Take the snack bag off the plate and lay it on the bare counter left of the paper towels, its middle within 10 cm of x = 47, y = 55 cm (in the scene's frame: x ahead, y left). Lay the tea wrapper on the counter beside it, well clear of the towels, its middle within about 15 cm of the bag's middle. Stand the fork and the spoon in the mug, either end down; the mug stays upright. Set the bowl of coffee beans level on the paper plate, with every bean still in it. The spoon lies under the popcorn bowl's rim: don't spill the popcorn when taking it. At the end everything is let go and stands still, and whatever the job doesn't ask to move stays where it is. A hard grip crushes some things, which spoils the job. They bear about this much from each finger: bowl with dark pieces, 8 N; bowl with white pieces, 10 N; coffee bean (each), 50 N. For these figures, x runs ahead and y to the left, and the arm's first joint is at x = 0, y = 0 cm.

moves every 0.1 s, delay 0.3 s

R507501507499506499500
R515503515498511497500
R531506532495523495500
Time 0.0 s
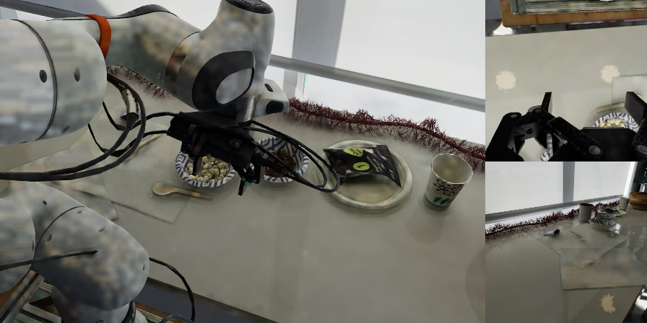C547 R487673393486599491410491542088e421573312

R546508546493533493500
R559511560490542492500
R567515568489548491500
R571518573488551492500
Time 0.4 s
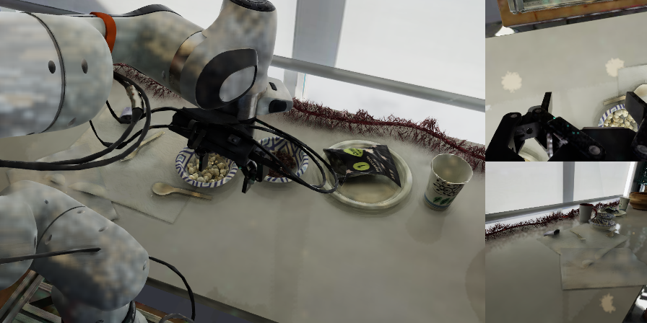C547 R492674398490599492418496557088e425571319

R573520575488552492500
R574520576489551492500
R575520577489551491500
R574523577490545492500
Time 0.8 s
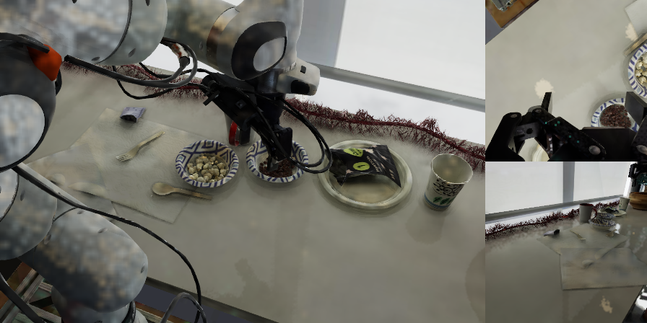C547 R510677416495599486454510588088e438566342

R572525575491540493500
R569528570492531496500
R565530567494524498500
R556529558495516500500
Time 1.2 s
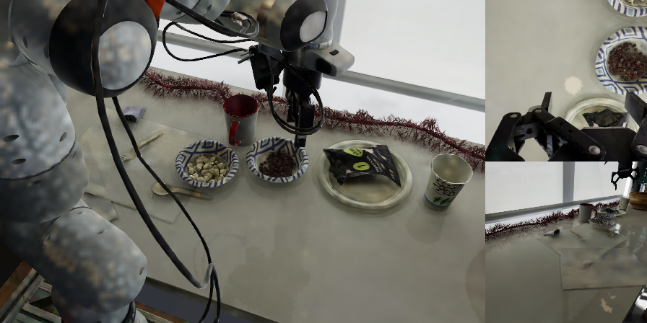C547 R530682437497598481500519598088e456571367

R549527550497510501500
R537520537498507501500
R527512528498505501500
R516504517499504501500
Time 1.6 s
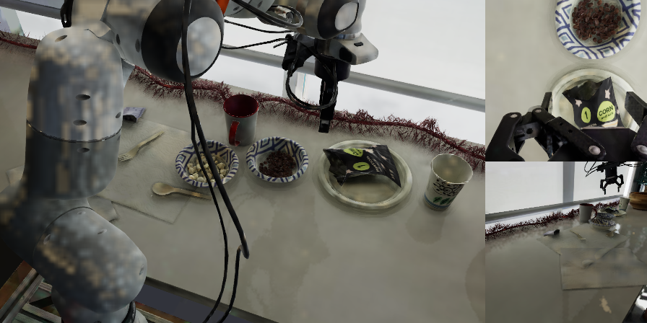C547 R546692453496597477517523596088e469583385

R509498511499503502500
R504496506499503502500
R502495503500503502500
R501496502500503502500
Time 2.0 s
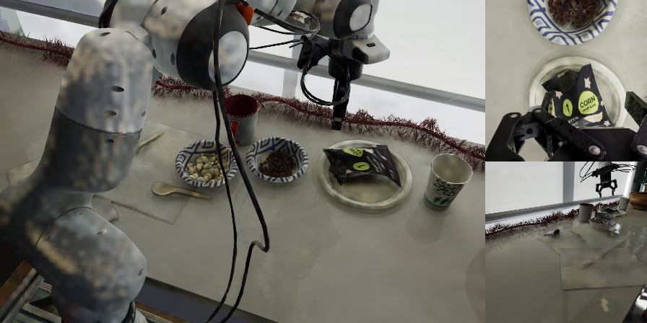C547 R553696459496597476519524595088e475592392

R501497501500503502500
R501498501
hold
hold
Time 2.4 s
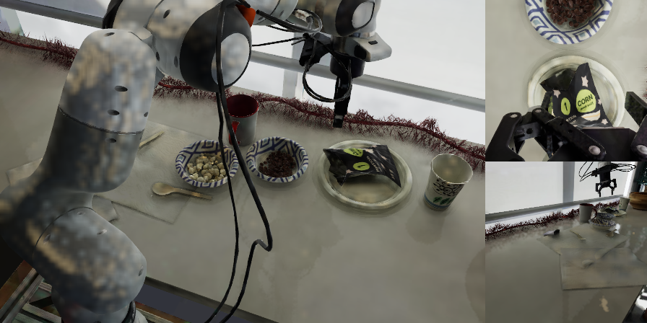C547 R553695460495597476520524595088e476593393

hold
hold
hold
hold
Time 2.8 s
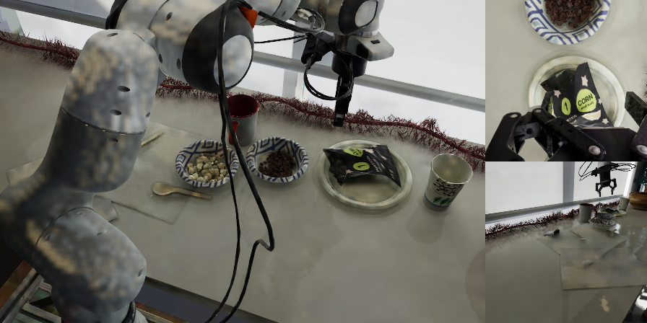C547 R553695460494597476521525595088e477594393

hold
R499507497500500500472
R499515496500500500472
R498529493500500500475
R499540490500500499486
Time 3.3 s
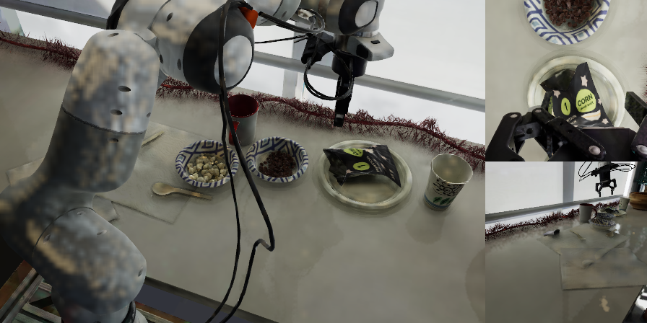C547 R553695460494597476521525595084e477594393

R500545490
R500545489
R500537491
R500530492
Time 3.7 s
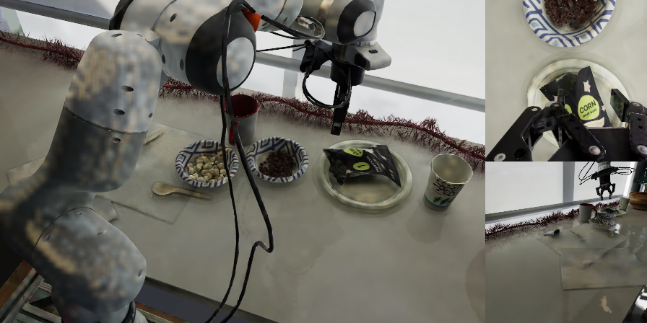C547 R552704458493596475521526594060e478596394

R500524494
R500521494
R500518495
R501517495
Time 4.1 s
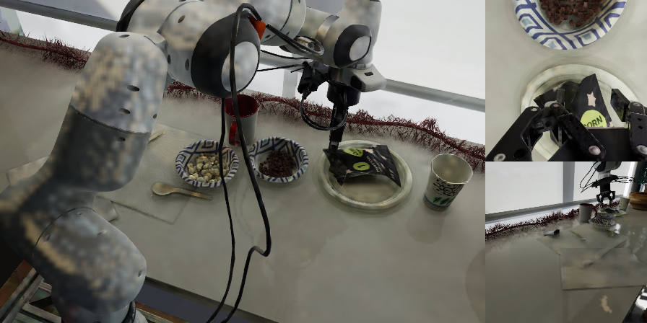C547 R552714456493596474521527594060e479598396

R501512497
R501508498
R501505499
R501503499
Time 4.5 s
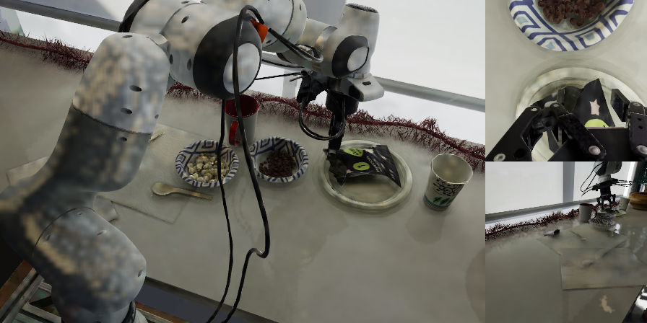C547 R552718455493596474521527594060e480599396

R501503499
R501503499
R500502498
R499500498
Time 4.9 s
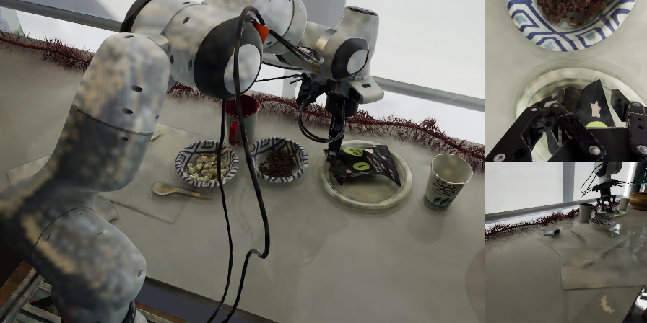C547 R552719455493596475521526594060e480599396

R498498498
R498496499
R498495499
R499496500
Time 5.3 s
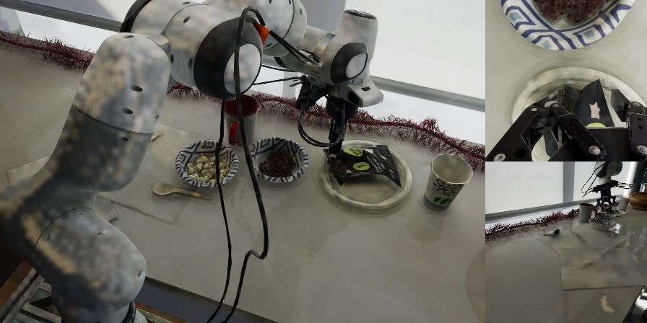C547 R553721454494597476522525594060e480599396

R499498500
hold
hold
hold
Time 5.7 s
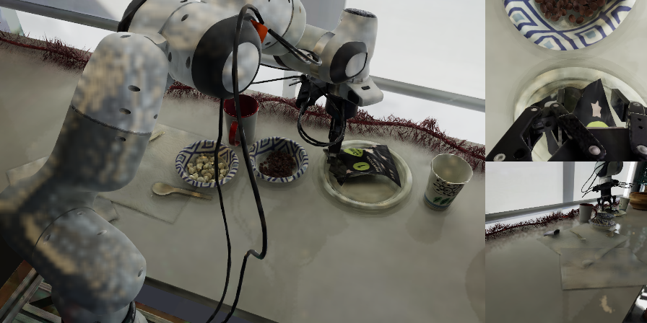C547 R552719454495597476522524595060e479598395

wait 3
R500501501500499501460
R500501501500499501460
R500501501500499501460
R500501501500499501460
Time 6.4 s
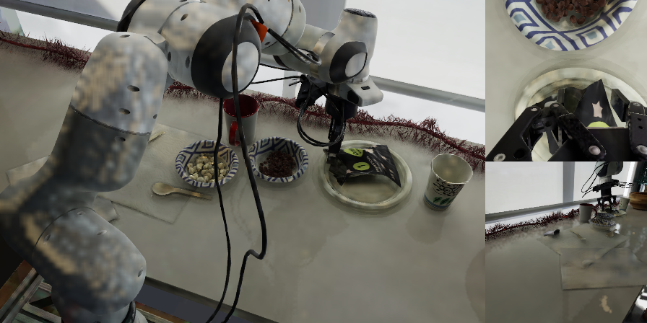C547 R552719454494597476522525594056e479598395

R500501501500500500464
R501501501500500500469
R501501501500500500469
R501501501500500500469
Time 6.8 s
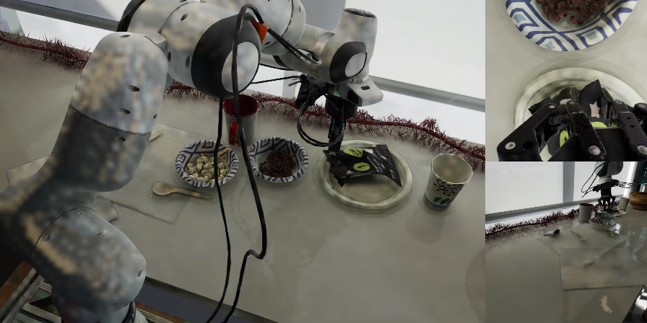C547 R552719454494597476521525595030e479598395

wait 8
R499490500
R497480500
R494459501
R489439500
R479423501500498501490
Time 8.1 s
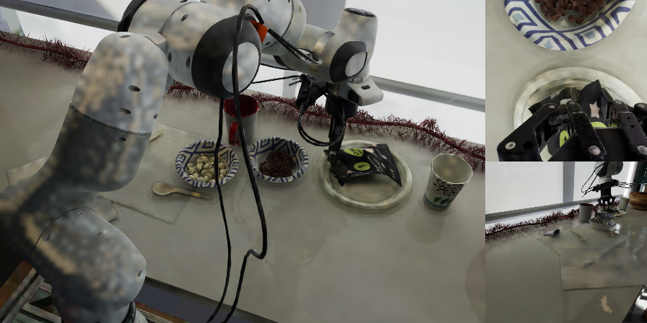C547 R553719455495597477521524595030e479597395

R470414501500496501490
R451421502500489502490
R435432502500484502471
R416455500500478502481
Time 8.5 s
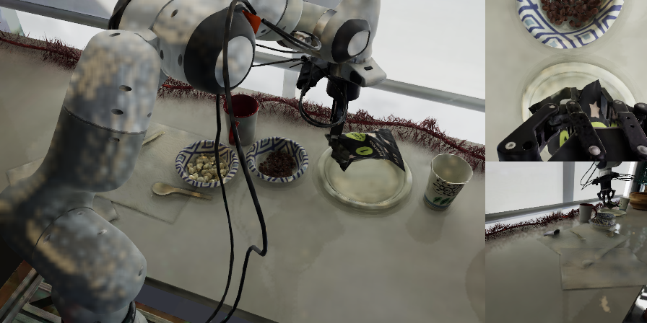C547 R550702458495597477520524595028e475592392

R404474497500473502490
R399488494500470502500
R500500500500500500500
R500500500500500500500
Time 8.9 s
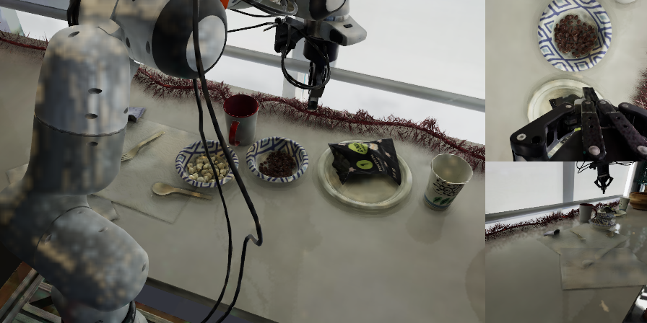C547 R530685464495598478500522598000e466583387

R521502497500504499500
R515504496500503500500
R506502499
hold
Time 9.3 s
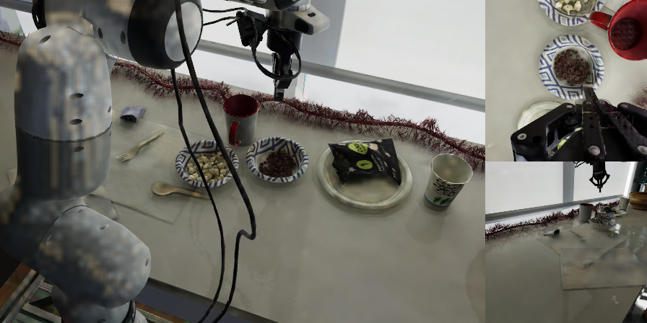C547 R520684465496597478491521597000e460579384

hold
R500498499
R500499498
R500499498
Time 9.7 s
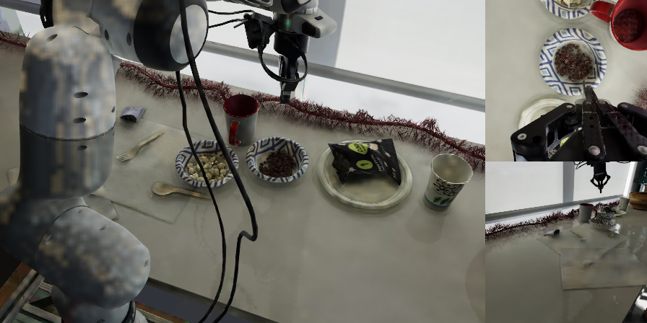C547 R522685466495597478492521597000e462579385

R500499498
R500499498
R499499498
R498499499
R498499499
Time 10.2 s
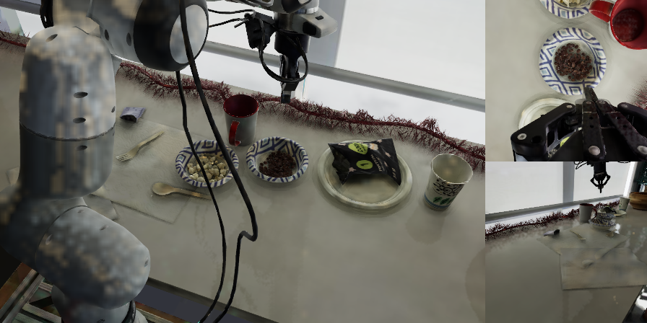C547 R522685465495598478492521597000e462580385

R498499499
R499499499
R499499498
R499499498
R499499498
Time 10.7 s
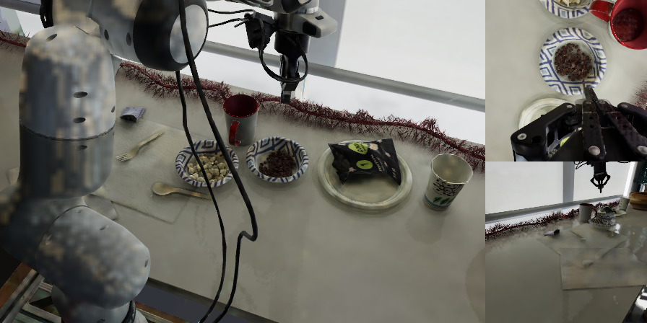C547 R522685465495597478492521597000e462579385

R508499496502503499540
R518499495504507498540
R539499491508515497540
R556500489513521495540
R567507486514524494538
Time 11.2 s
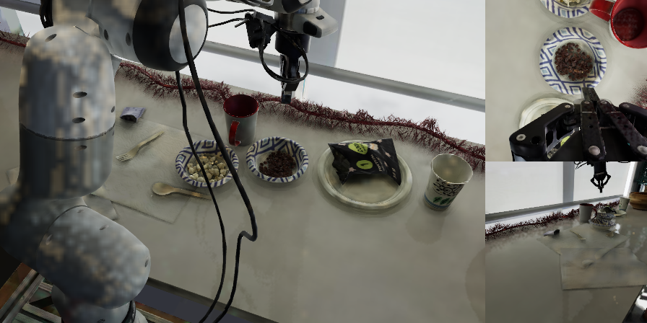C547 R524684465495598479494521598013e462579384

R571514484514524494528
R559522488510518495519
R547529493507513497509
R532529501504508498500
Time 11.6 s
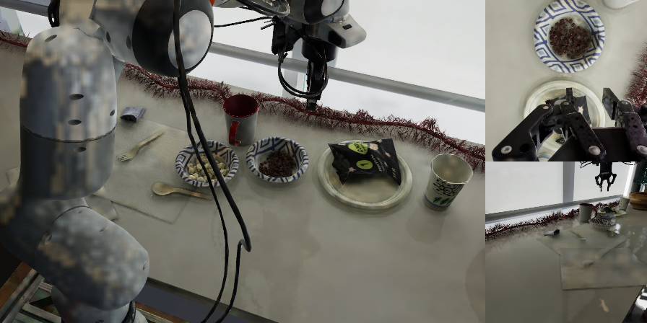C547 R542684460496600492514508599050e465580382

R523527505502504498500
R515519508502502498500
R512512509
R510507508
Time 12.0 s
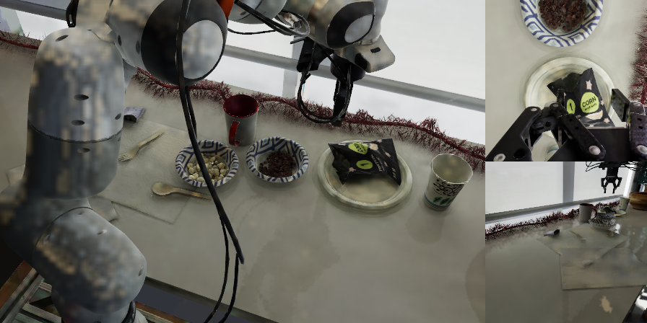C547 R552690456497600497523504597060e469581382

R509504507
R509504507
R509505507
R507505506
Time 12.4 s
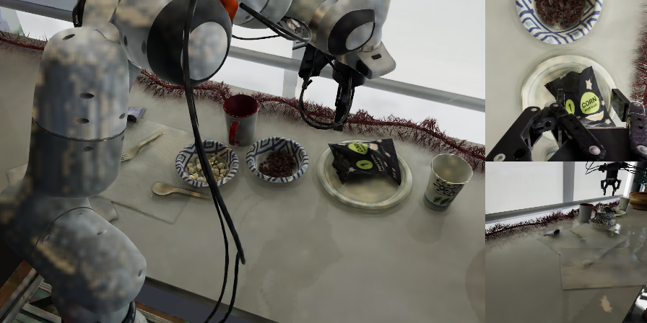C547 R553692456498600497524503597060e470582383

R505505504
R502504503
R501502502
R499499502
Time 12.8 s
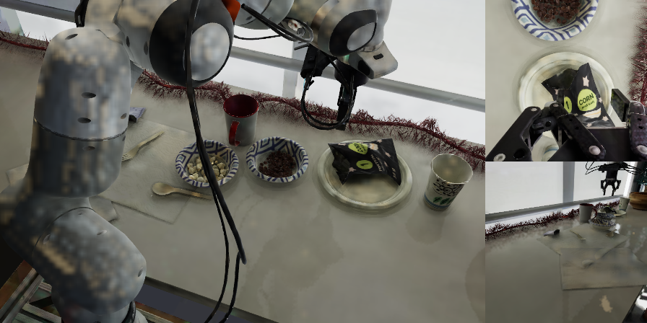C547 R555693457499600498524502597060e471583384

R499498501
R499498500
R498499499
R498499498
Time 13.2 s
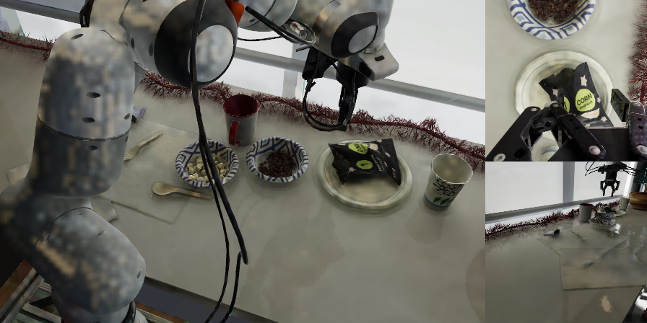C547 R556693458499600499524501597060e472584384

R498499498
R498499498
R498499498
R498499498
R498510498
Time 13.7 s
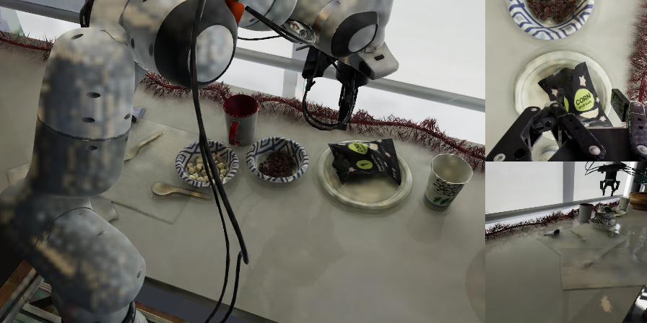C547 R556693458499600499525501597060e472584384

R498521497499500501500
R498536497
R499549498498500500500
R501550499
R501547500
R502537501
R502530502
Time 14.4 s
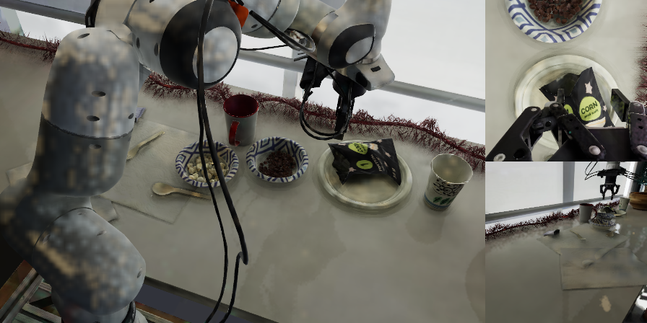C547 R554704457498600497525504597060e474586386

R501523502
R501520502
R501514501
R501509501
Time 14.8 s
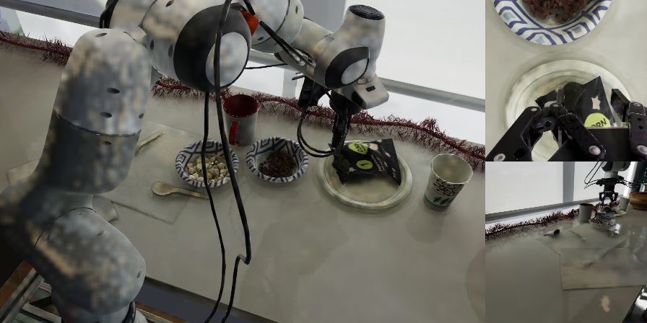C547 R554714457498600496525504597060e476590390

R501505501
R501503501
R501503501
R501503500
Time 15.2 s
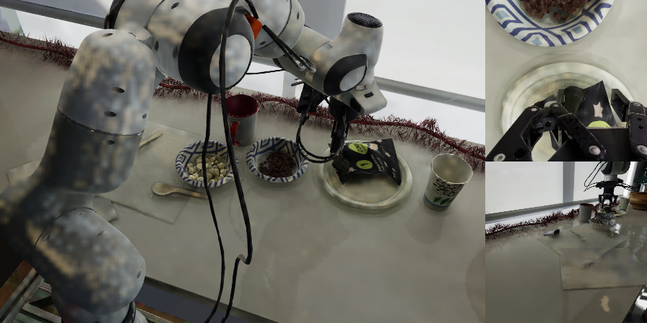C547 R554717457498600496525504597060e477592390

R500503500
R500502500
hold
hold
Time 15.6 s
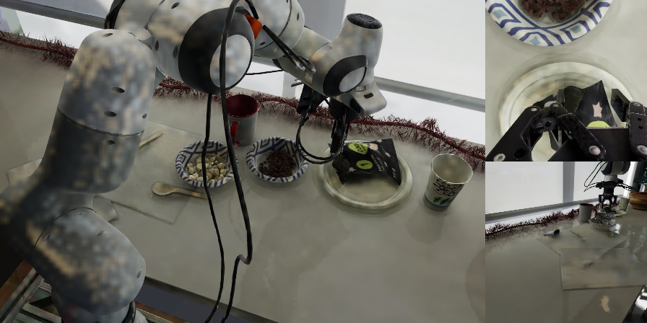C547 R555717457499600497525504597060e477592391

hold
hold
R500500500500499500460
R500500500500499500460
R500500500500499500460
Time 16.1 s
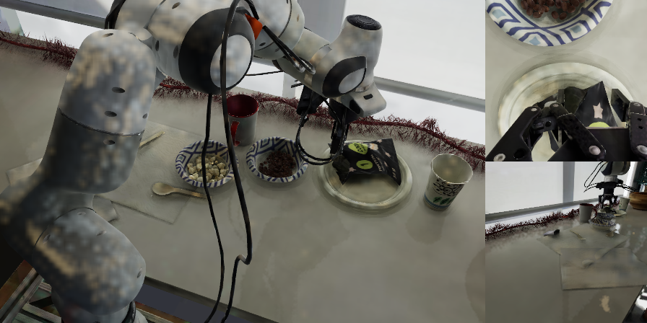C547 R555717457499600497525504597060e477592391

R500500500500499500460
R500490500500500500464
R500481500500500500470
R500476500500500500470
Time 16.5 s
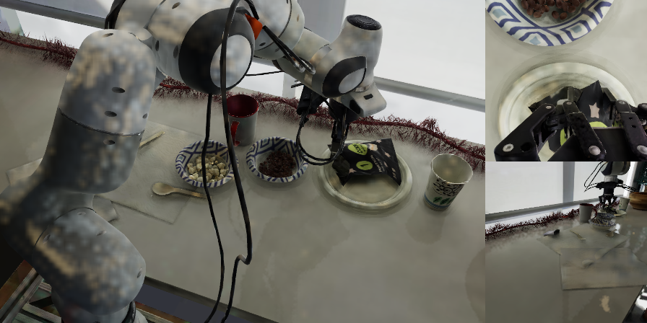C547 R555717457499600497525504597030e477592390

R500472499500500501470
R498477498
R497483496
R497489495
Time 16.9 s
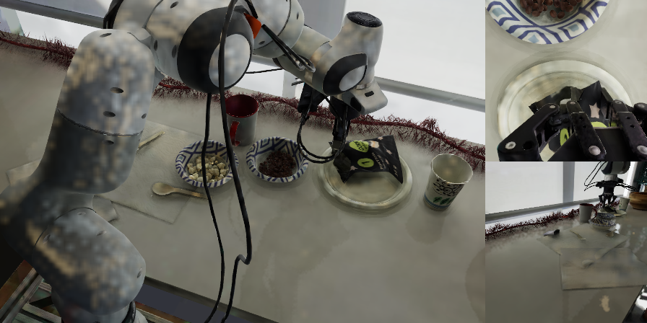C547 R555714458500600498524502597030e476591390

R497492495
R497493495
R498493496
R499494497
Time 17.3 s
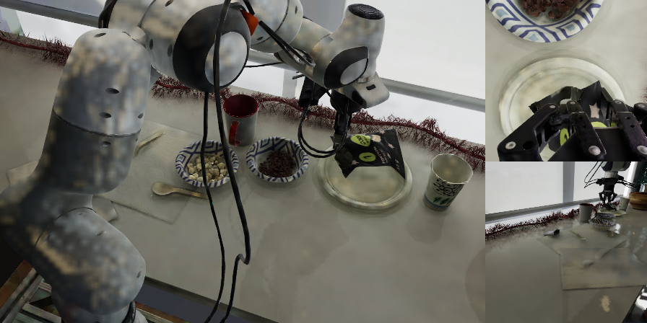C547 R555711458499600498524502597029e476589389

R500497498
hold
hold
hold
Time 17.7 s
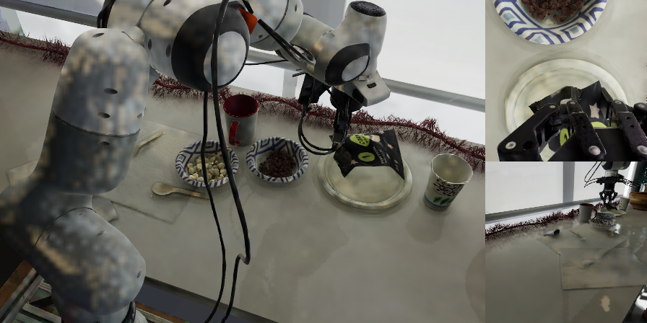C547 R555710457498600497524503597029e475589388

hold
R498492501
R497483501
R490464503500499499490
R484448505500498499490
R469438506499494499490
R456435506499490499490
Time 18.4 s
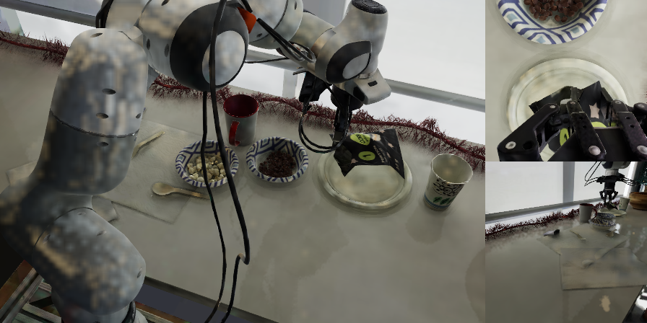C547 R554707457497600497524503597029e474587387

R437448506499483498490
R420463504499477498490
R408482502499472498490
R403494501499470498490
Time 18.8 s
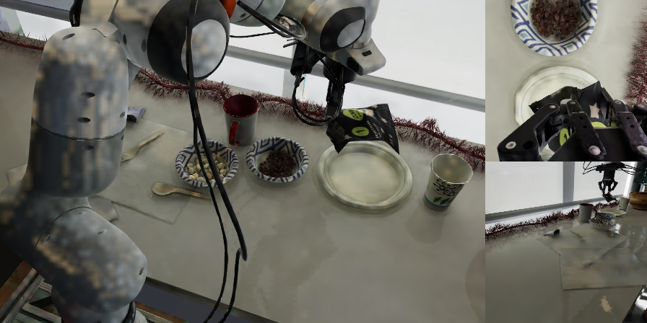C547 R544688462497600498516502599029e466580382

R403500500500469498490
R406502501501468497490
R409502503502468496490
R411501504503468496490
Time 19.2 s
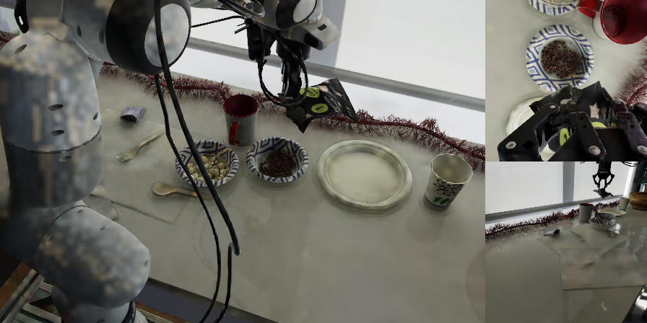C547 R515683466495600496487503599029e456573375

R412501505503468496490
R412500505503468496490
R413501506503468496490
R414501508504468496490
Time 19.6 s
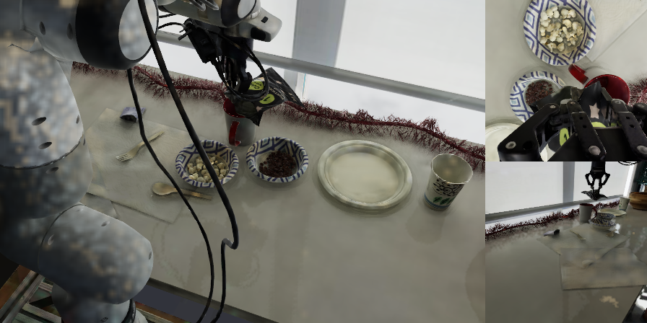C547 R485683468496600495455503589029e447569369

R415501509504468496490
R415501510504468497490
R415501511504468497490
R415501513504468497490
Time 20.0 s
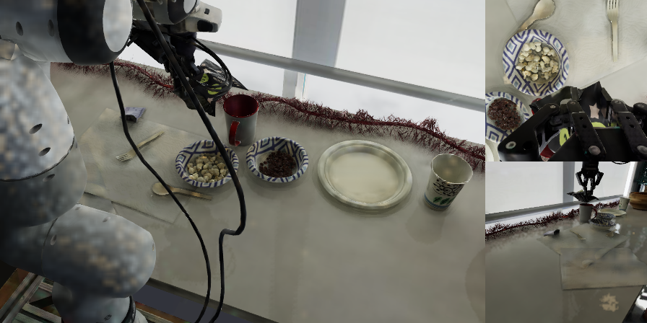C547 R456683471497600495429502570029e440567366

R414502514504468498490
R414502517504468498490
R413503521504468498490
R412504524504468499490
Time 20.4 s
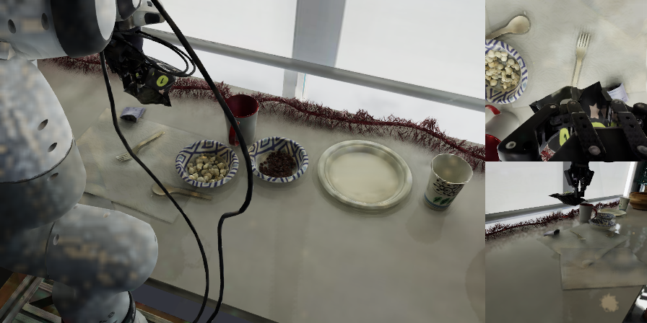C547 R428683472499600495410501544029e436567366

R411505526503469499490
R410506526503469500490
R409506526502468500490
R407506526502468500490
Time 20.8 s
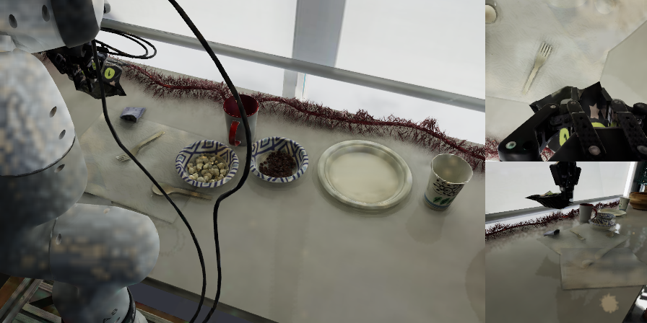C547 R400682475500600497401500512028e431569370

R412512525501470499490
R416518525501473499490
R432535523500479499490
R446549522500484500490
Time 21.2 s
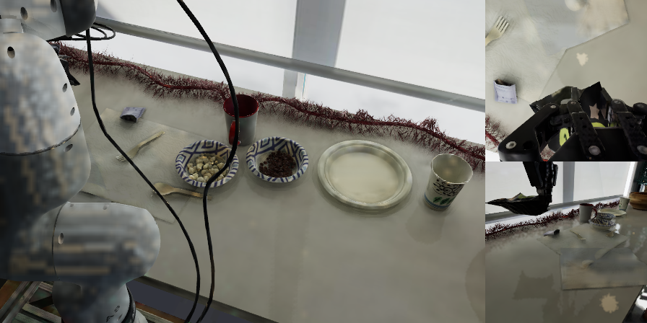C547 R372682478500600500402500480028e427573380

R464562520500491500490
R474568520501495501490
R481563520503498501490
R484556518503499501490
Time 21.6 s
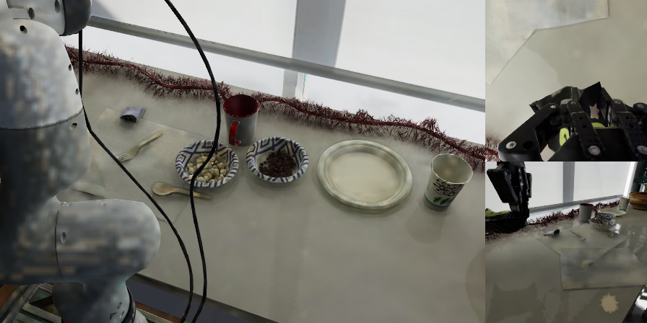C547 R355693481501600498407500462028e422581392

R486543516504500500490
R487534514504501500490
R489525513505502500490
R490521512505502501490
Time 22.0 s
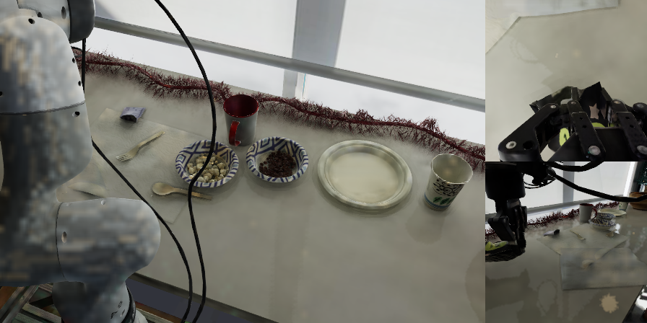C547 R353711483501600496409499459028e419589401

R491514511505502501490
R492508510505502500490
R492505509504502500490
R492505509504502500490
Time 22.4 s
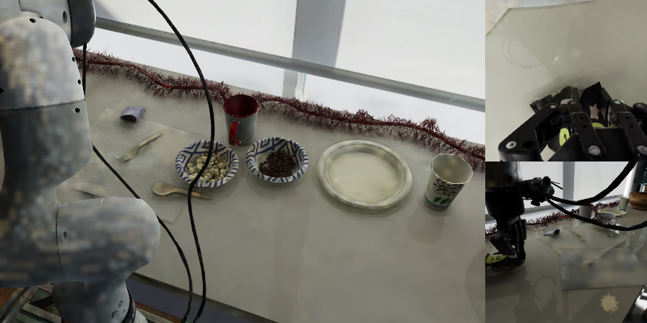C547 R352717483501600496409499459028e418593404

R492505508504502500490
R493505508504502500490
R493505507503501500490
R495504505
R497503503
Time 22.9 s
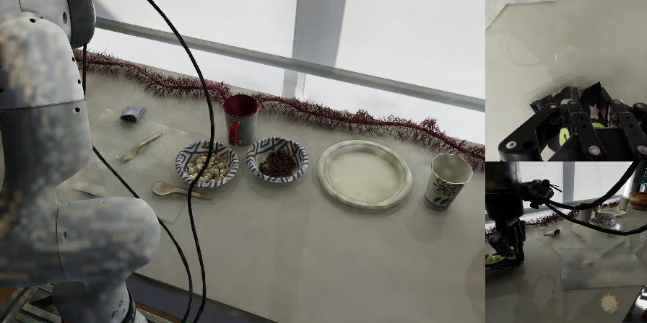C547 R351718485501600498409500459028e417594405

R500502502
R501502500
R501502499
R501502499
